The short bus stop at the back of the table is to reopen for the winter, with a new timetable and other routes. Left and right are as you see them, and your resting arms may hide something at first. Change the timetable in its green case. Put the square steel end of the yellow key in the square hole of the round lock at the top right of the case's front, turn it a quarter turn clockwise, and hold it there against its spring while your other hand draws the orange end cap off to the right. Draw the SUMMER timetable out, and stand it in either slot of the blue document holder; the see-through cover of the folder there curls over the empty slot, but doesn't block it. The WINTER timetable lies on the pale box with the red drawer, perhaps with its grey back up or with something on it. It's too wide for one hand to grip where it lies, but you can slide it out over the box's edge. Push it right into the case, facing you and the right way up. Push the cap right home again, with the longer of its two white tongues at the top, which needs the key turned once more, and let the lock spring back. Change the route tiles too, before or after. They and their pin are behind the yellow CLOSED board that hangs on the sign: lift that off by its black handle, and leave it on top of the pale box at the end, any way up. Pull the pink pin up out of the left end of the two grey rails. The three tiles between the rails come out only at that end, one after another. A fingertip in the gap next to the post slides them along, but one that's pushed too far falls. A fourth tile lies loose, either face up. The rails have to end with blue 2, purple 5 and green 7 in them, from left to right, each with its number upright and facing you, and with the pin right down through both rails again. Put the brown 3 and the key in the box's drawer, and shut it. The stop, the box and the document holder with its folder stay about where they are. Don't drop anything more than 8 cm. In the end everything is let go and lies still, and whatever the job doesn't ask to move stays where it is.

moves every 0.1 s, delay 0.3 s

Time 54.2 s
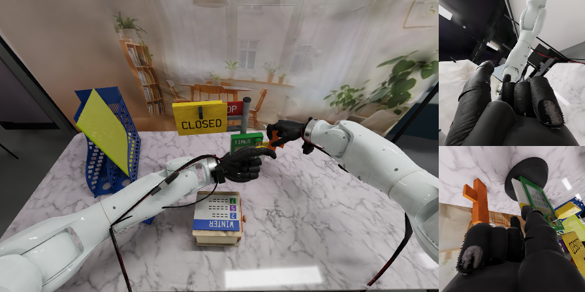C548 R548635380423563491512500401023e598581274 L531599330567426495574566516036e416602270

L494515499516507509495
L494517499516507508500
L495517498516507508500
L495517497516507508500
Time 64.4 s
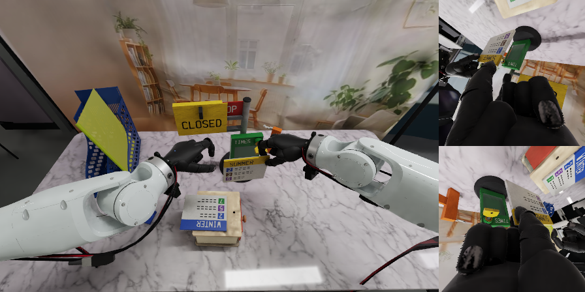C548 R531617341423563487517500401006e617570250 L492610333585550514483500599030e383577258

R496498499
R498499499
hold
hold
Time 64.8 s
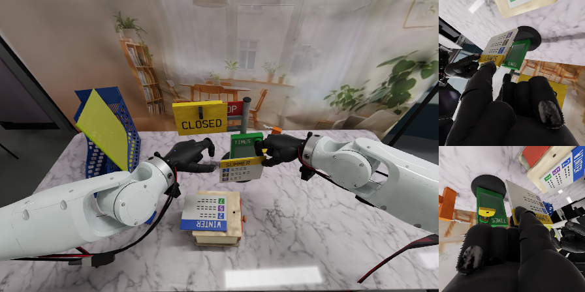C548 R529617341423563487517500401006e617570251 L492610333585550514483500599030e383577258

hold
hold
L506503501
L511506502
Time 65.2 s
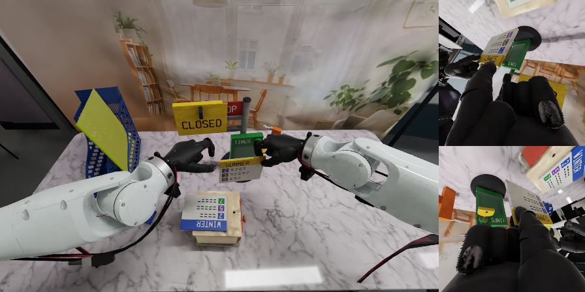C548 R528616340423563487517500401006e617571251 L492610333585550514483500599030e384578258

L515509502500501501494
L515510501500501501494
L513509501
L510506501
L507505501
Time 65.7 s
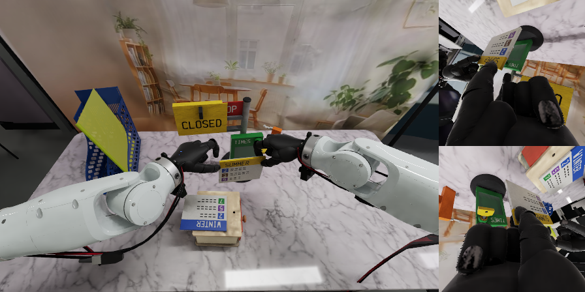C548 R528616340423563487517500401006e617571251 L496612334585551515483500599026e386580261

L506505501
L506505501
L506506500
L507505500500501501500
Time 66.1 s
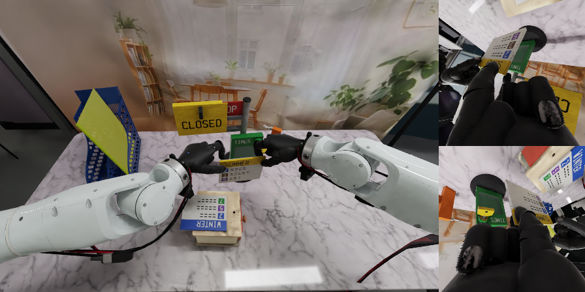C548 R528616340423563487517500401006e617571251 L500613335585551514484500599024e389582263

L505505500
L502503500
hold
L500500500500500501477
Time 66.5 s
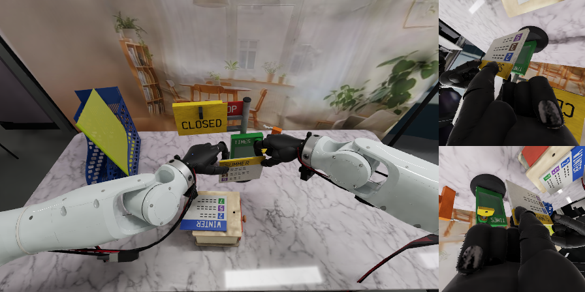C548 R528616340423563487517500401006e617571251 L502615335585551514484500599024e391583265

L500500500500500501477
hold
hold
hold
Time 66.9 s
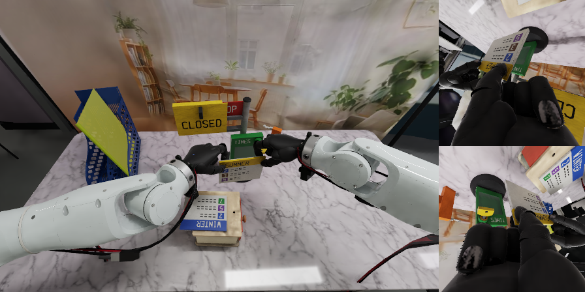C548 R528616340423563487517500401006e617571251 L503615336585551514484500599005e391584265

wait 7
R500500500500500500525
R500500500500500500525
R500500500500500500515
hold
hold
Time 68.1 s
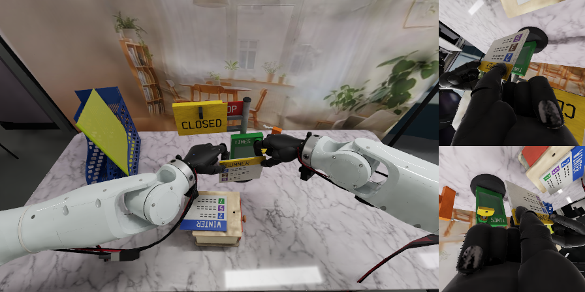C548 R528616340423563487517500401014e617571251 L503616336584552514484500599005e391583265

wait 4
R505496501
R510492502
R518485502500502503500 L497502502501498499499
R524481502499504506500 L494503503502496499499
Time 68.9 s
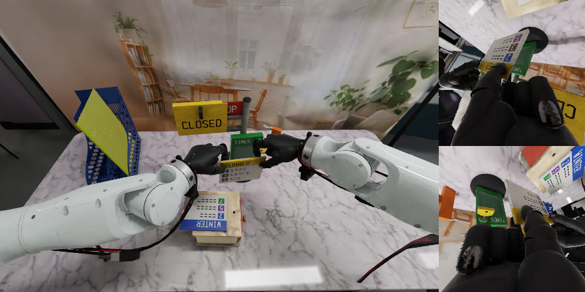C548 R529616340423563487517500401022e617570250 L503616335584552514484500599005e391584265

R515489497498506511500 L486508506503490498499
R503499493497508514500 L481511508505486497499
R496507488496508515500 L478515508505484497499
R495507487496508516500 L477516508505483497499
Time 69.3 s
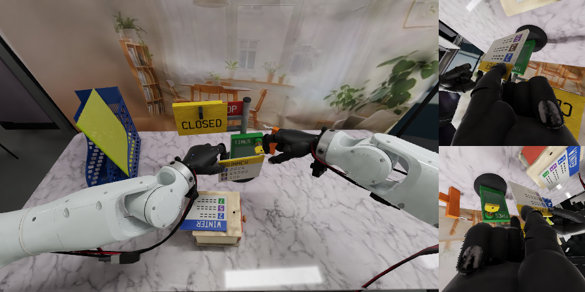C548 R535610341419557489513500401022e619566247 L501616337584550519480497598005e391585264

R496508487496508516500 L475516508505482496499
R496508487496507516500 L475518507504482495499
R495507487496507516500 L472519505501481494499
R495507487496508516500 L470519503500481494499
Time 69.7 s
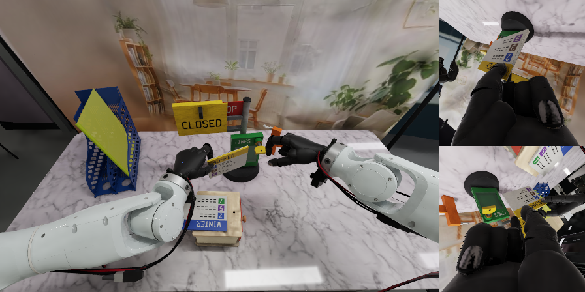C548 R534610338407537498502498400022e621565242 L492619341579543543457489590005e393592259

R495507487496508516500 L468519500498482493499
R495507487496507516500 L467520497496483491499
R496505491497504509500 L479513497496490494499
R495505491497504509500 L479512495495491494499
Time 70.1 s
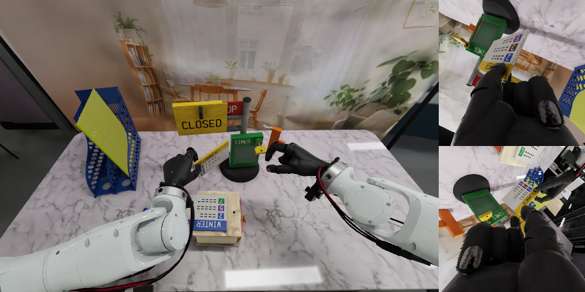C548 R533612334401514508491492401022e621566239 L480625343568535564435491575005e397601251

R496503491497507513500 L472511494494488491499
R496505491497504510500 L478510494495491493499
R495505491497504510500 L478510493495491493499
R495503492497507514500 L472511492493489490499
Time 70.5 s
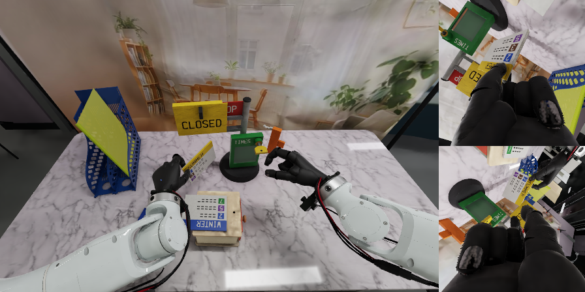C548 R532613331401498516484487402022e621567238 L469630342560533573422502563005e398606243

R495505491497504510500 L479509493495492493499
R495505491497504510500 L478508492495492493499
R496503492497506513500 L471511491493489491499
R495505491497504510500 L476509493495491493499
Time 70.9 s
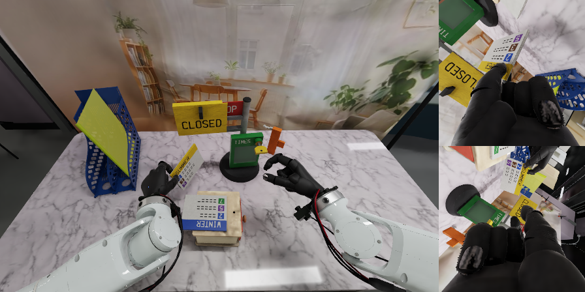C548 R531614328404483524479480404022e620570237 L460634340553532578416516551005e398608236

R496504492498504509500 L476507492496493495499
R497502493498505510500 L471508489494492495499
R495505491497505511500 L464509487494491496499
R495504492497505511500e494516494 L464508486495492498499
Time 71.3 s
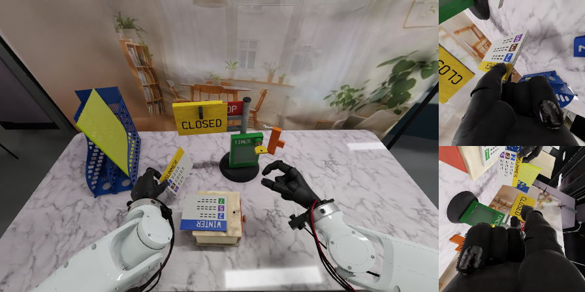C548 R530615325410471531476474406022e619574237 L451637337547533582412528539005e397608230

R495504492497505511500e494517494 L464507485495494500499
R497502493498505511500 L465505484495494501499e482482487
R498502495499503507500 L476503489497496501499
R498503495498503507500 L477502489498498503499
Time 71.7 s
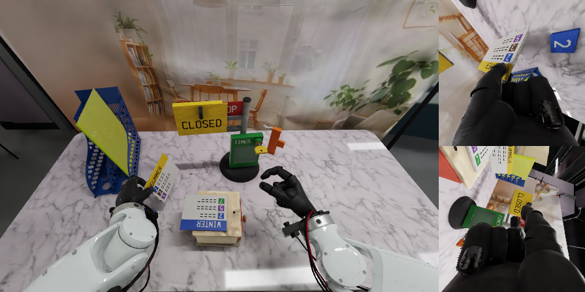C548 R528616322417459539474468409022e618579236 L438641332540537584410535527005e394605224

R498503494498505509500 L471502485497498505499
R496504493497505511500 L465503482497498506499
R496504494498503507500 L477502488498499504499
R498504495498504507500 L477502487498499506499
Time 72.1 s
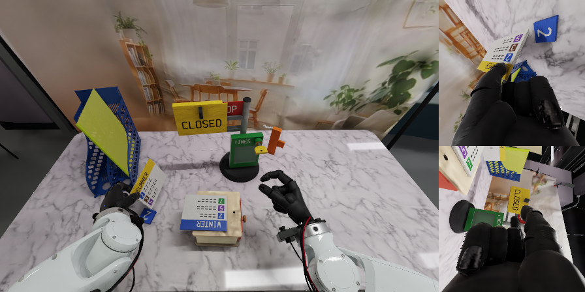C548 R528616320425450544472463411022e616583235 L427642327535542584408534521005e388599220

R498503494498505509500 L472500484498500508499
R496504493498505511500 L467501480497500509499
R497503495498503507500 L477501486497500506499
R497504495498503506500 L478501486497500507499
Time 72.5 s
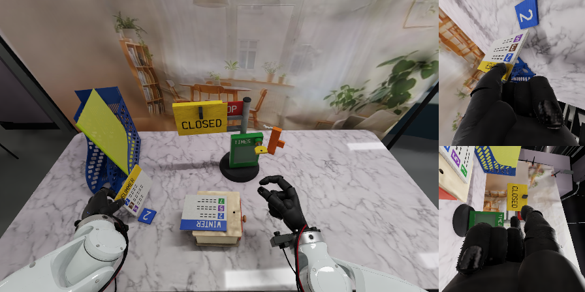C548 R527617318435443550472457414022e613588234 L417642321530547583406527519005e383591216

R498502495498504507500 L472500484498501508499
R496503494498504508500 L467500481498501510499
R498502496499502506500 L477501485498501507499e493479495
R498502497499501504500 L482502487497501506499e496484494
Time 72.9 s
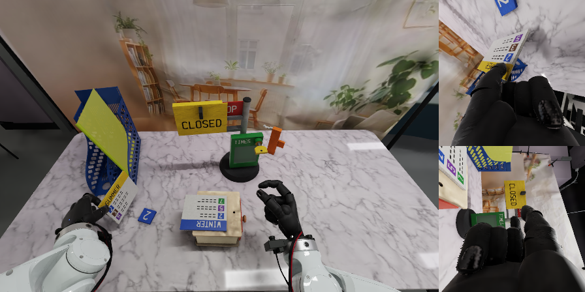C548 R526617316444438555472452417022e611592232 L406642315525552582403518518005e377581215

R499502498 L481502487497500505499
R499502498499501502500 L482501488498500506499
R499501498 L485501490499501505499
R499501498500501502500 L488502491499500503499
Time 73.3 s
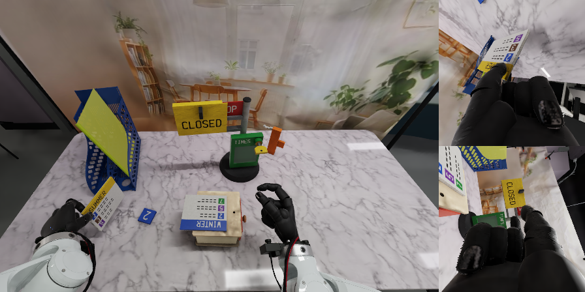C548 R525618315451435557473449418022e609595231 L397642310520556580402509518005e374571214

L489501493498500503499e500496492
L494501496e503504486
L493502495499499502499
L494502495
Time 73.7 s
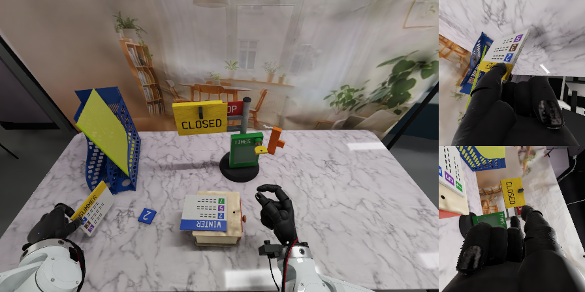C548 R525618314453434558473448419022e608596231 L392642307518558579402504519005e372565216

L492501495499500502499
L492501495499500502499e502501488
L494501496e504506483
L495502496
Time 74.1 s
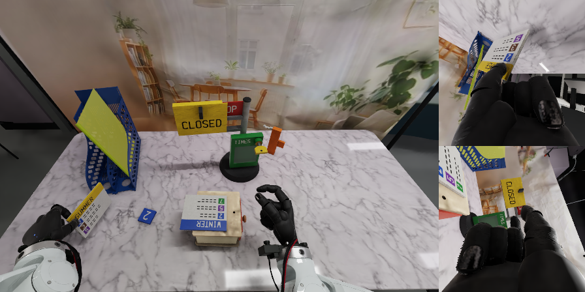C548 R525618314453434558473448419022e608596231 L390642305516560579402502519005e372565212

L497501498
hold
hold
hold
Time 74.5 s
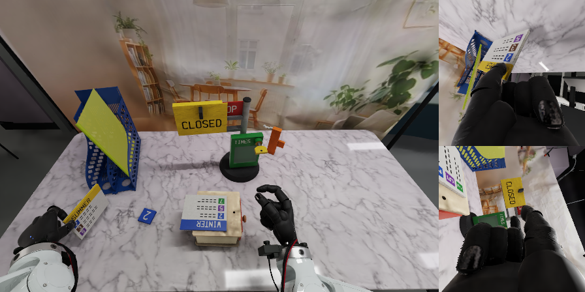C548 R525618314453434558473448419022e608596231 L388642304515560578402501519005e373566209

hold
L498502504501498500499
L496503508502496500499
L492505520503492498499
L489506530505489496499
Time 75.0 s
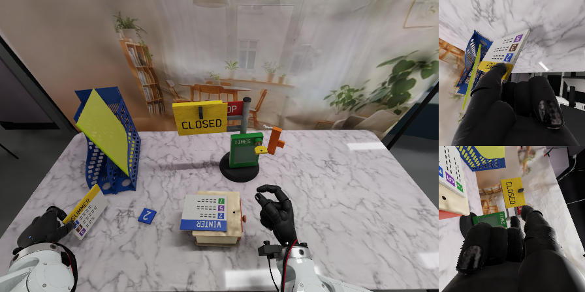C548 R525618314453434558473448419022e608596231 L388642304515560578402501518005e374567209

L491504538506490497499e518548504
L494502540505493499499e517542512
L497501529503496499499
L496500530503497499499
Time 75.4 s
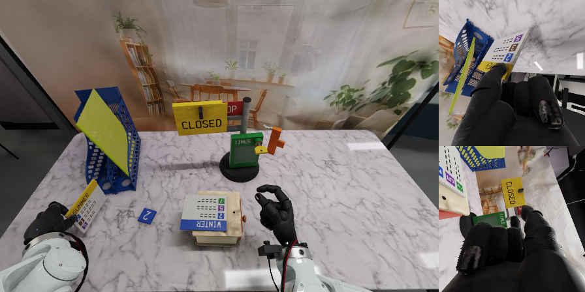C548 R525618314453434558473448419022e608596231 L384645311507557582400502507005e377578209

L495503534502497500499
L496501528502497500499
L496501529503497499499
L495503533503496499499
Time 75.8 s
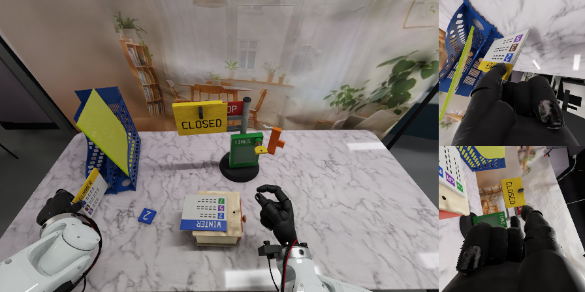C548 R525618314453434558473448419022e608596231 L381646324502554584400503501005e382589214

L496502528502496500499
L498501525502497500499e506508523
L498502523e505504522
L497500522502498500499
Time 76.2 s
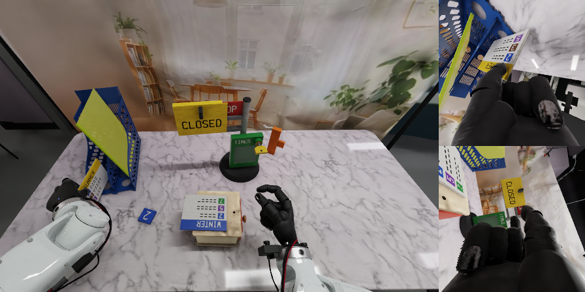C548 R525618314453434558473448419022e608596231 L379648335498552585400503496005e386597222

L498499515
L499502511501498498499
L498503509501497498499
L499502507e500499510
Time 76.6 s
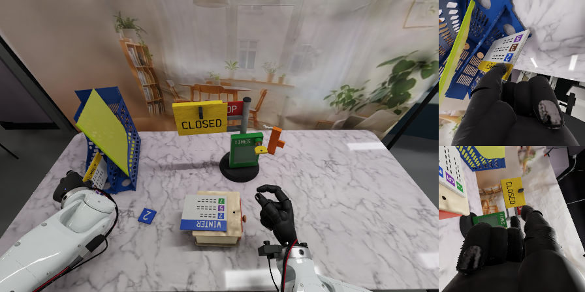C548 R525618314453434558473448419022e608596231 L377649343496551586400503493005e389600230

L498502505500498497499e498497509
L496501506500498497499
L495502506501497497499
L498502504
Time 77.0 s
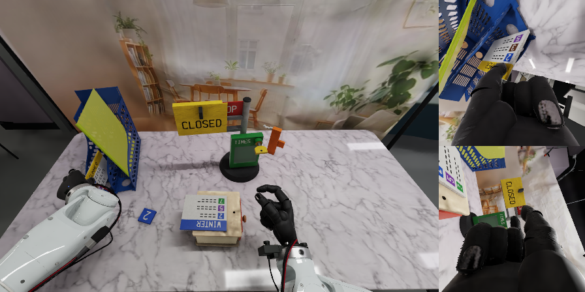C548 R525618314453434558473448419022e608596231 L377650345494550586401506490005e390601233

L498502504501498498499
L497502505501497497499e500498508
L498501504500498497499e498497507
L500500502
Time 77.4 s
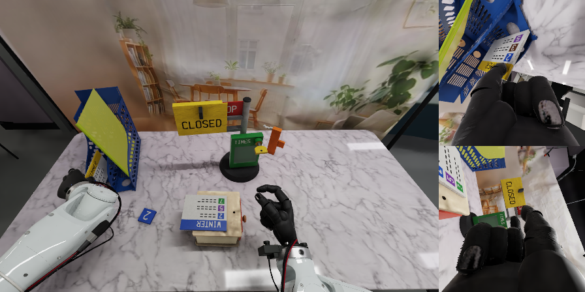C548 R525618314453434558473448419022e608596231 L375651347493550586401509487005e391601235

hold
hold
hold
hold
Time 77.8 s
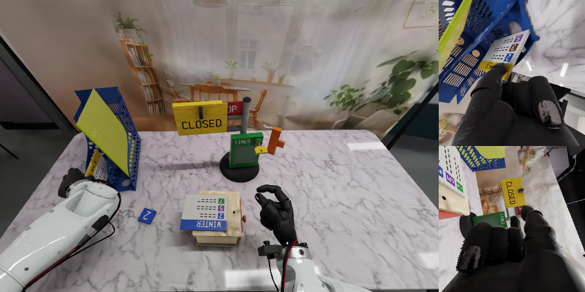C548 R525618314453434558473448419022e608596231 L375651348493550586402512485005e391601237

L500501500500500500514
L500501500500500500512
L500500500500500500507
hold
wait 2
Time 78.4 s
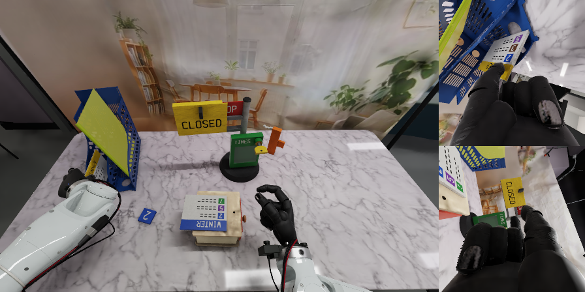C548 R525618314453434558473448419022e608596231 L375652348493550586402512485010e391601237

L500500500500500500511
L500500500500500500511
L500500500500500500506
hold
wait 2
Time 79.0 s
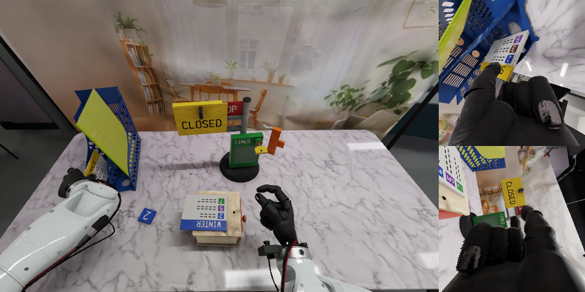C548 R525618314453434558473448419023e608596231 L375652348493550586402512485019e390601237

L501497495
L501493489
L501490481
L502488476
L511494477498503497500
L519499480497506494500e485483485
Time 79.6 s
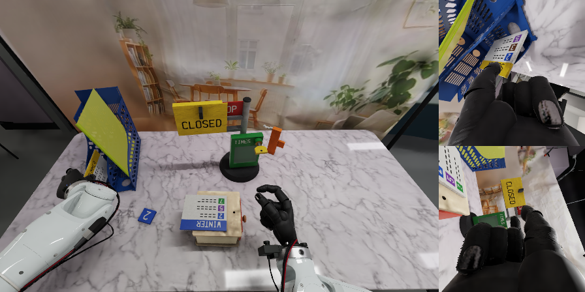C548 R525618314453434558473448419023e608596231 L375650346493550586402512485020e390600235

L527505485496509491500e485481491
L531508489495510490500
L524508492496507492500
L524508492496507492500
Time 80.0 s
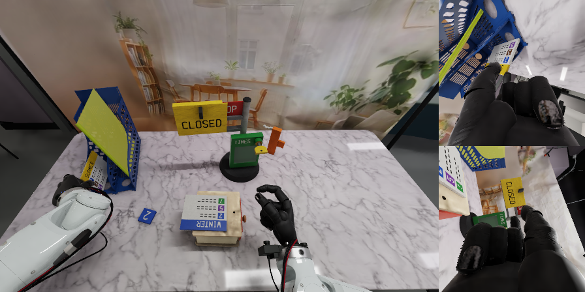C548 R525618314453434558473448419023e608596231 L379648338498552586402517488020e385596228

L530511491495509489500
L524508492496508491500e491485502
L524508492496508492500e491485503
L529508492495509490500
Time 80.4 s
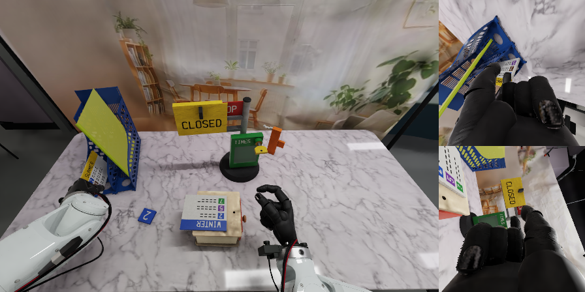C548 R525618314453434558473448419023e608596231 L392651335518556581405532499020e381591226

L524506494496507492500
L524505494496508492500
L530506493494510489500
L520503495496507493500
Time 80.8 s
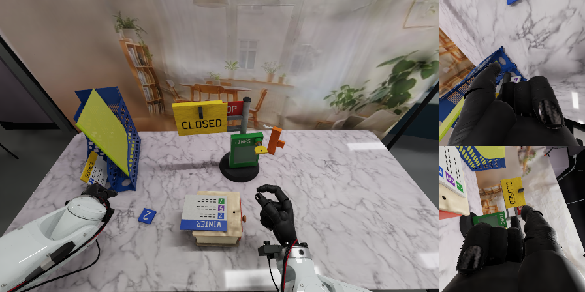C548 R525618314453434558473448419023e608596231 L403655332535557574411545507020e379586227

L519502496496507493500
L527504494494510489500
L530501494493512487500
L527499496493512488500
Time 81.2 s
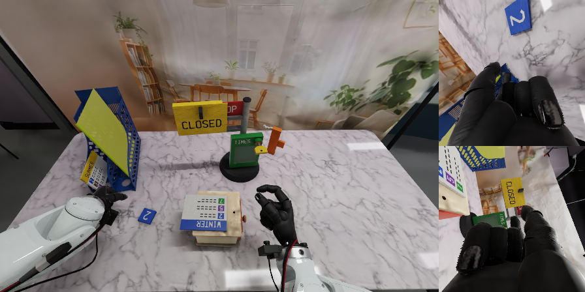C548 R525618314453434558473448419023e608596231 L413657330550557566418556513020e377583227

L524498497493512489500
L523497498492512489500
L521494499492511489500
L520492500492511489500
